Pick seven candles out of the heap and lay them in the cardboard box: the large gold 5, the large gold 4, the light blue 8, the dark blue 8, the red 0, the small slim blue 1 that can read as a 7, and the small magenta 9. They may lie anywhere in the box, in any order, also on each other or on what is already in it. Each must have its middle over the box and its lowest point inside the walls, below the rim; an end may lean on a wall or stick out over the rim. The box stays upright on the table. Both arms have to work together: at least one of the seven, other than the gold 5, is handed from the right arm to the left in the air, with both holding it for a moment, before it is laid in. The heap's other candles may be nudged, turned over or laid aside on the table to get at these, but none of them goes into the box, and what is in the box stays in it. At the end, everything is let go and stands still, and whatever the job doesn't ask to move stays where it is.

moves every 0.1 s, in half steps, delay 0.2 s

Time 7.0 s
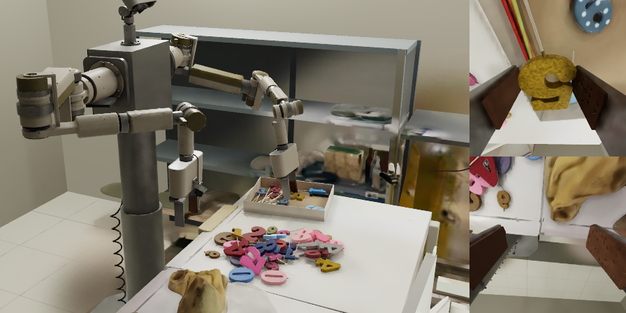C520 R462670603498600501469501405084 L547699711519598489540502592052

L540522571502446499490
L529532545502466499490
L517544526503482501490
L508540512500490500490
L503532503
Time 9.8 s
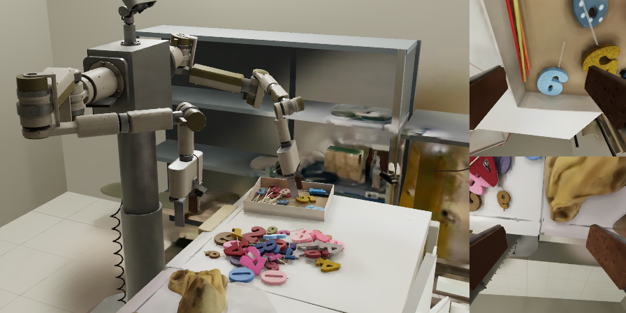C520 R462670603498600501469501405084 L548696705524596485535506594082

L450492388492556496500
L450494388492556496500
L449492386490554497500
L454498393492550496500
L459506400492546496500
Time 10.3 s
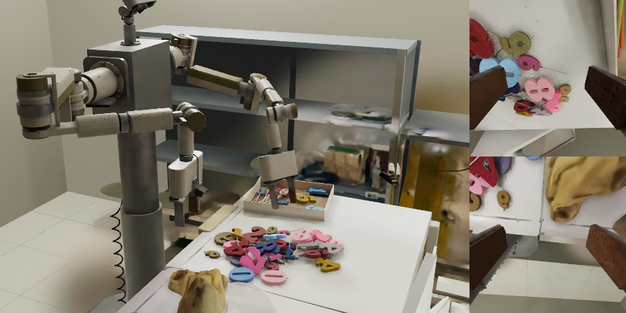C520 R462670603498600501469501405084 L535694674514593467579510560082

L466516423495532498500
L476522445497520499500
L489520468498510501500
L495518487
L498510494
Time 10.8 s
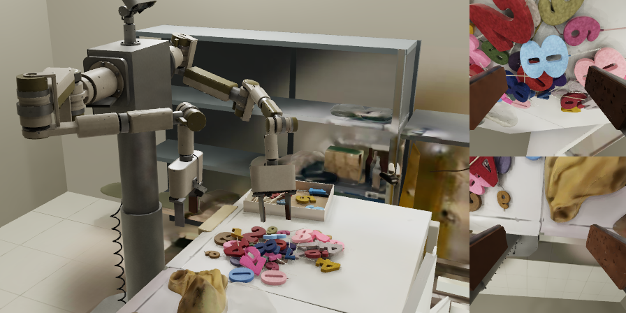C520 R462670603498600501469501405084 L528698656506592460593510536082

hold
hold
hold
L501510497503502501500
L500520494503504501500
L500532487503506501500
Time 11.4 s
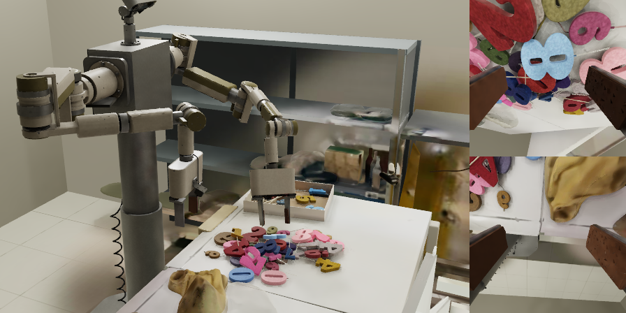C520 R462670603498600501469501405084 L528701655505592461593510535082

L501542485505506502500
L497534486
L495524487
L497516492
L499510496
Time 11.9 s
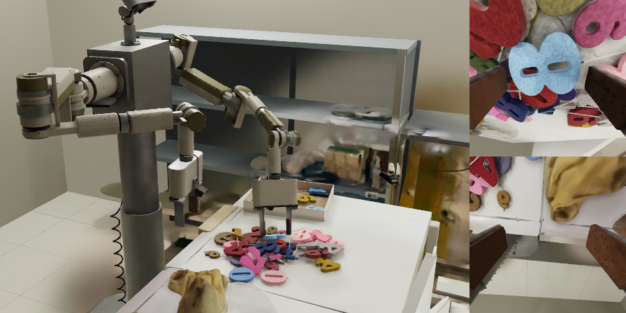C520 R462670603498600501469501405084 L529709652502593463594510532082

L499504498
hold
hold
hold
L500500500500500500480
L500500500500500500480
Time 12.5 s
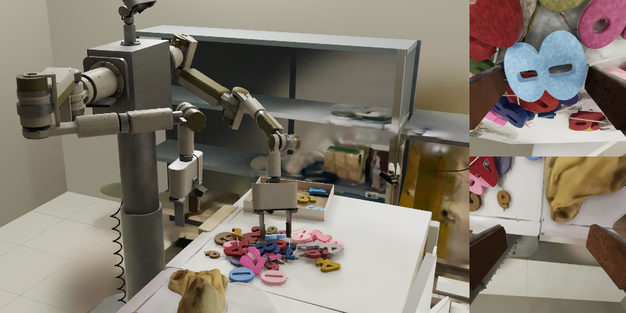C520 R462670603498600501469501405084 L529710651502593463594511532082

L500500500500500500492
L500500500500500500493
L500500500500500500493
hold
hold
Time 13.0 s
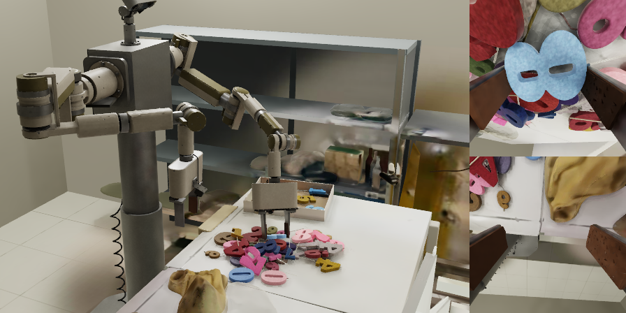C520 R462670603498600501469501405084 L529710651502593463594511532071

L501490502
L499482504
L501466510
L505452513
L508448516
L508448516
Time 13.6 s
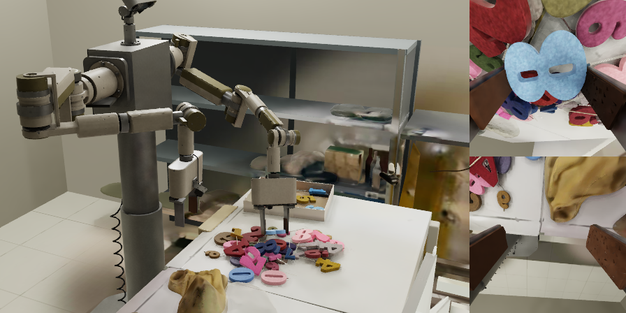C520 R462670603498600501469501405084 L528704653502593463594511533071

L507464513
L505478509
L503488503
hold
hold
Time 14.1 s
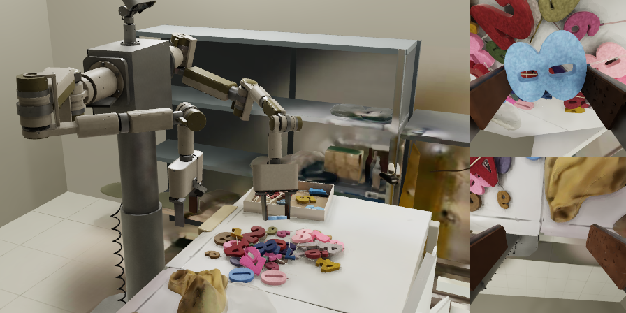C520 R462670603498600501469501405084 L529696655502593463594511532071

hold
R508502506500498500492 L505502513502504499490
R518506509500498500492 L509502526504506501490
R538514516499496498500 L522502556508510499490
R553518524499492498500 L532504578512516498490
R564522532499490498500 L541506598516518497490
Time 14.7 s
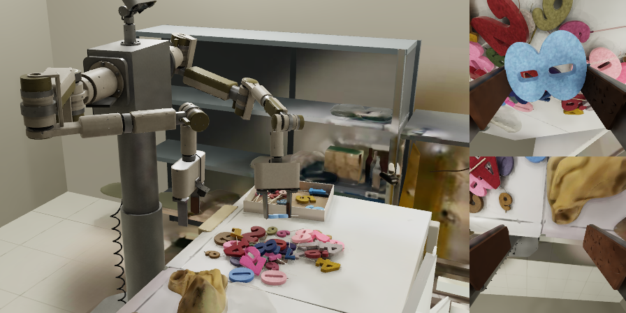C520 R465671605498600501470501405077 L530696660501594466595510529071

R574528535501490497500 L545506609518522496490
R577528537501490497500 L548506612518522496490
R577528537499490498500 L547506615518522496490
R577528539499488498500 L547506615518522498490
R577528539499490496500 L547506615518520498490
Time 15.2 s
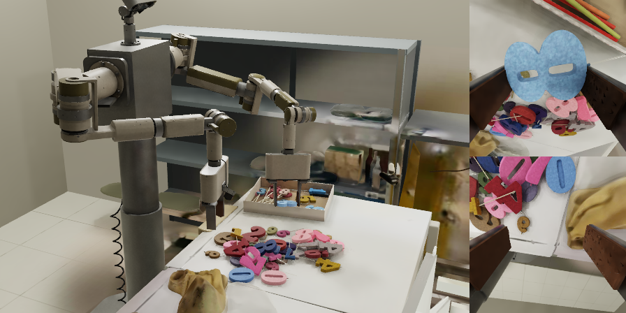C520 R484677613501600501478501403077 L541697688498598481599504510071

R577528537501490496500 L546504613518522496490
R577528537501488497500 L546506613518522496490
R577528539499490498500 L540514601516518497490
R577528539499490498500 L535522587514516497490
R567532534499490498500 L525530559508512499490
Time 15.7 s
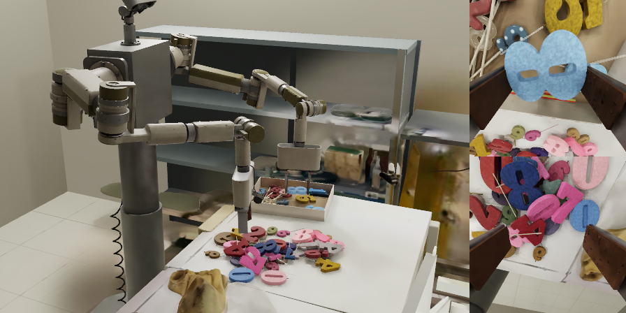C520 R505685622504600501488502401077 L552699719499600499599501488071

R557536531499492498500 L514540535504506501490
R540536522 L506536517
R524534513 L499530504
R509526507 L498518501
R501518502 L500508500
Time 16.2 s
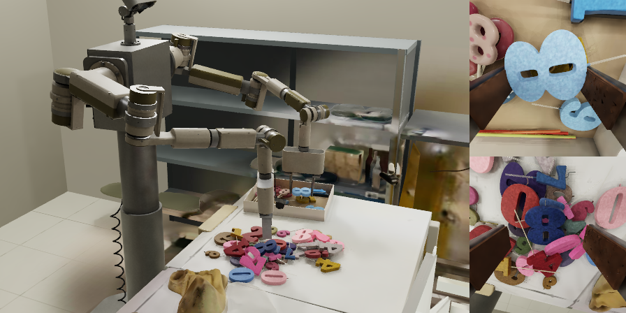C520 R521695629505600501494501400077 L557708730500600505598501480071

R500508500
hold
hold
hold
R504508501501498497500 L500500500500500500514
R507516502501498496500 L500502500500500500514
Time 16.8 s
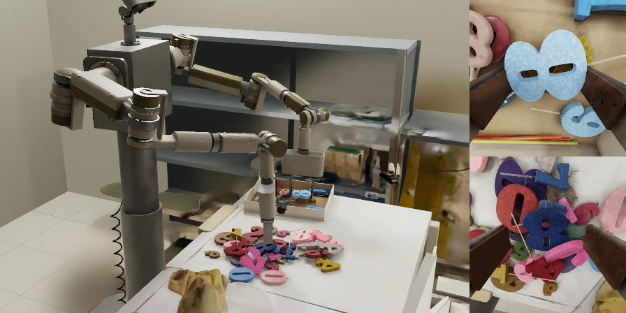C520 R521697629505600501494501400077 L557709730499600505598502480071

R507528502501500496500 L500494500500500500505
R510538503502500495500 L500484500
R505534502 L500468500
R500526500 L499456498
R500516500 L501452497
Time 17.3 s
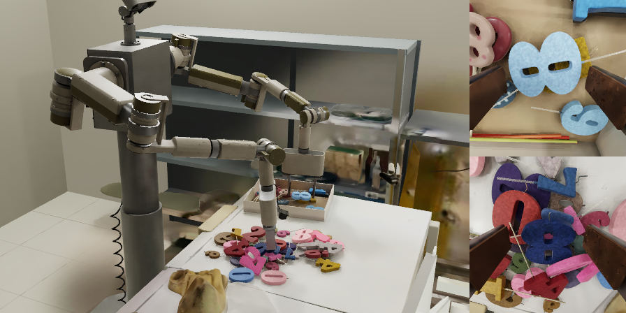C520 R524704630510600503495503400077 L557706730499600505598502480083

R500510500 L502452499
L502466499
L500478500
L500490500
hold
